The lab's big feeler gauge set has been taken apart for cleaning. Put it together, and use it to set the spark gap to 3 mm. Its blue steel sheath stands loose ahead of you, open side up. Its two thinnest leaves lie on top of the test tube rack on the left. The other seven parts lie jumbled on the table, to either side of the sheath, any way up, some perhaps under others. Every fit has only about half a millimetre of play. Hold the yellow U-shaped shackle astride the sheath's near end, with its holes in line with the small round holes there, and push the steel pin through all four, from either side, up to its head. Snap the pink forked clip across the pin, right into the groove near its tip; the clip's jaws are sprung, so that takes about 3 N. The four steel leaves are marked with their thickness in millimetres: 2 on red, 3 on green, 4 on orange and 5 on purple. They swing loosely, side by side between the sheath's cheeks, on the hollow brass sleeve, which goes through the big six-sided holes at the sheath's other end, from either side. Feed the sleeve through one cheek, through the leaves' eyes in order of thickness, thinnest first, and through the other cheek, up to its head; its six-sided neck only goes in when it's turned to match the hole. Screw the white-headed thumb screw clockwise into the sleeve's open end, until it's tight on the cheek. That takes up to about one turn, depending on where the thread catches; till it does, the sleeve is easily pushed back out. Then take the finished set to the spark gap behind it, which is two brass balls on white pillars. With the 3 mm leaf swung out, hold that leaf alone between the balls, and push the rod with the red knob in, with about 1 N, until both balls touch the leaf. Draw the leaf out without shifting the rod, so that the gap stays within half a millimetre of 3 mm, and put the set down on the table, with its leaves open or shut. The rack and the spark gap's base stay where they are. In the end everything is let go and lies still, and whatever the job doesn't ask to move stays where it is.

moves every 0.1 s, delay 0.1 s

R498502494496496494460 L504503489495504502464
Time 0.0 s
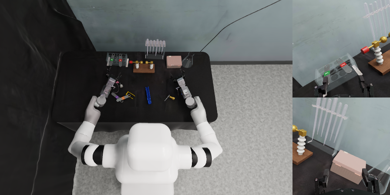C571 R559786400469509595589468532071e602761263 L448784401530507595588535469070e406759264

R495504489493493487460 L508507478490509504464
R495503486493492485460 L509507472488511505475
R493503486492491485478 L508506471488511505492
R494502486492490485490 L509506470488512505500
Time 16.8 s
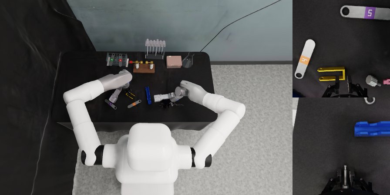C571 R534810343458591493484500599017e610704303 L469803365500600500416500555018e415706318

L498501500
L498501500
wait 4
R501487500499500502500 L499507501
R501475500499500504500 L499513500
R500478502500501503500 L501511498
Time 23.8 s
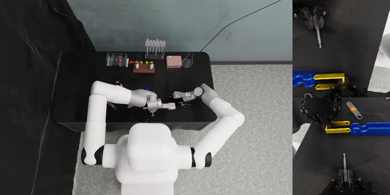C571 R542809344419557486484500599011e614718297 L514807327499600507515507401005e448699325

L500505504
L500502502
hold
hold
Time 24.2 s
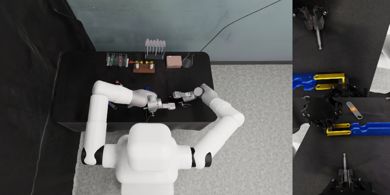C571 R542809344419557486484500599011e614718297 L514808328499600507515508401005e449698325

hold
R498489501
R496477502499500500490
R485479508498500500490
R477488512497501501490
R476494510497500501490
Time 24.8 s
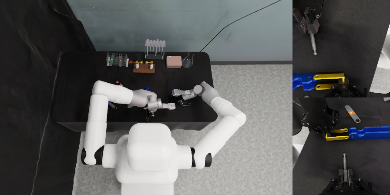C571 R539804345420558485484504599011e614715298 L514808328499600507515508401005e449698325

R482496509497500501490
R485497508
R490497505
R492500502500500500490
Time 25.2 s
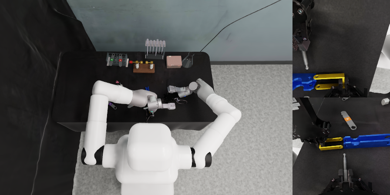C571 R533803348420557483484508598011e609717302 L514808328499600507515507401005e449698325

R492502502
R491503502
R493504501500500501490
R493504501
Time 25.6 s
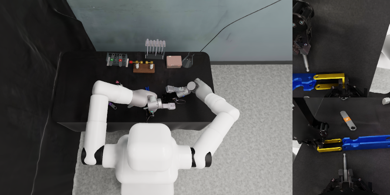C571 R531805349420558482484509598012e608717303 L514808328499600507515507401005e449698325

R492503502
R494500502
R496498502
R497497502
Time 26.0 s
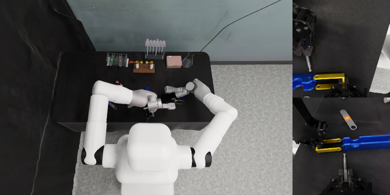C571 R530806348420558482484509598012e607719304 L514808328499600507515507401005e449698325

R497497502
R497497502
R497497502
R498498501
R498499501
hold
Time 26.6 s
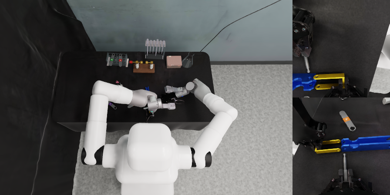C571 R529806349420557482484508598012e606719304 L514808328499600507515507401005e449698325

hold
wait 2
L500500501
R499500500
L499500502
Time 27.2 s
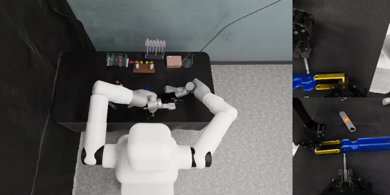C571 R529806349420557482484508598012e606719304 L514808328499600507515507401005e449698325

R498500499 L499500502
R498500499 L499500502
R498500499 L499500503
R498500499 L498500504
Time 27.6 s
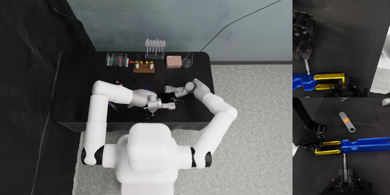C571 R528806349420557482484508598012e606719304 L514808328499600507515507401005e449698325

R498500499499500500490 L498500505e502494500
L497500506e503493500
R499500500 L498499508
R499500499 L499499507
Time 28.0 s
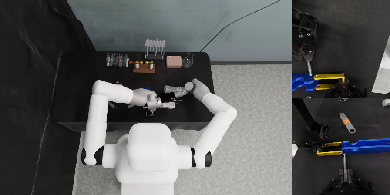C571 R527806349419556482484509598012e606719304 L514809330499600507515507401005e450697325

L499500506
L499500504
L499500503
L499499502
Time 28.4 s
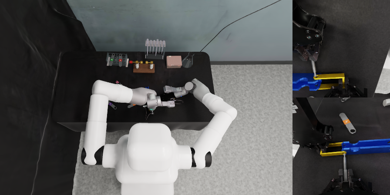C571 R527806349419556482484509598012e606719304 L514809331499600507515507401005e450697325

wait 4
L500500501
hold
L500500501
hold
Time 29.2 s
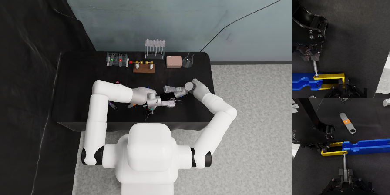C571 R527806349419557482484509598012e606719304 L513808332499600507515507401005e450696325

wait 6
R499501500
R499501501
hold
hold
hold
R499500500500500501490
R499500500
R498500500
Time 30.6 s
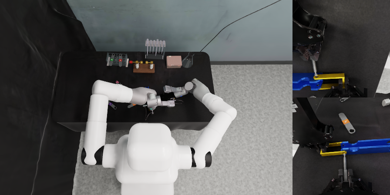C571 R527806349419556482485509598012e606719305 L513808332499600507515507401005e450696325

R498500500
R498500500
hold
R499500500
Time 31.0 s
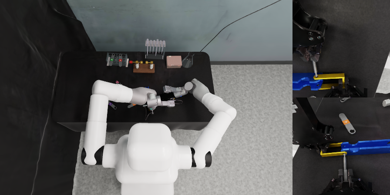C571 R526806349419556482484509598012e605719305 L513808332499600507515507401005e450696325

R498500500
hold
R498499500
R498499499
R498500500
R498500500
hold
R499500500
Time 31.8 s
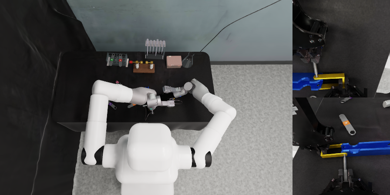C571 R525806349419556482484509598012e605719305 L513808332499600507515507401005e450696325

R498500500
R497500500
R496500500
R496500500
R497500500
R497500499
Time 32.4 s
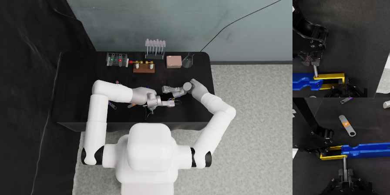C571 R524806349419556482484509598012e605719305 L513808332499600507515507401004e450696325

R497500499
R496500499
R496500499
R500500500
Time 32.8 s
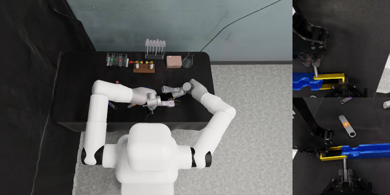C571 R523806348419556482485509598012e605719305 L513809332498600507515507401004e450696325

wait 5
R499500500500501499490
R500500500
R500499500
hold
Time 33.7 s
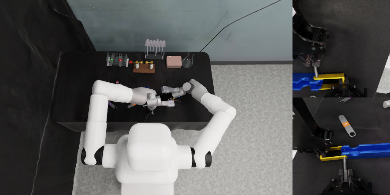C571 R523806348419557483485509598012e605719305 L513808332499600507515507401004e450696325

hold
hold
R500500500
hold
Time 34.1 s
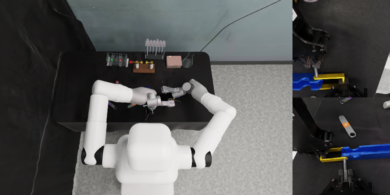C571 R523806348419556483485509598012e605719305 L514808332499600507515507401004e450696325

hold
R500500500
R499500500
hold
R499500500
R498500500
R497500499
R496500499
R496500499
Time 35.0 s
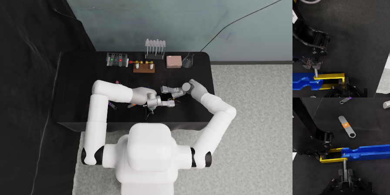C571 R522806348419557483486509599012e605719305 L513808332499600507515507401004e450696325

R496500499
R496500499
R497500500
R498500500
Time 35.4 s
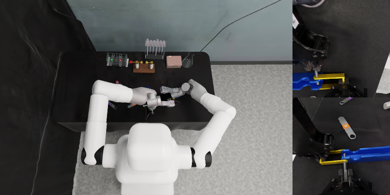C571 R521806348419557483486509599012e605719305 L513808332499600507515507401004e450696325

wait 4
R499500500
R498500500
hold
hold
R499500500
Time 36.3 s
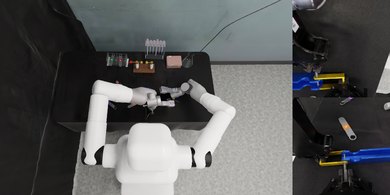C571 R520806348419557483485509599012e604719306 L513808332499600507515507401004e450696325

R498500500
R498500500
R498500500
R498500500500499500490
hold
R499500500
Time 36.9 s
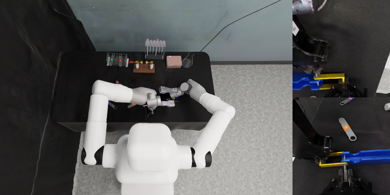C571 R520806348420557482485509598012e604719306 L513808332499600507515508401004e450696325

hold
R499500500
R498500500
R497500500
R497500499
R497500499
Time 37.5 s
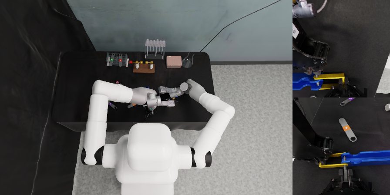C571 R519806348420557482485509598012e604719306 L513808332499600507515508401004e450696325

R497500499
R496500499
R496500499
R497500499
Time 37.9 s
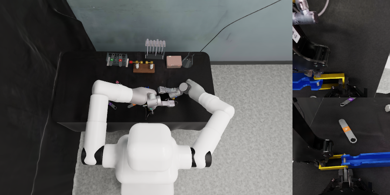C571 R518806348420557482485509598012e603719306 L513808332499600507515508401004e450696325

R497500499
R497500500
R497500499
R498500499
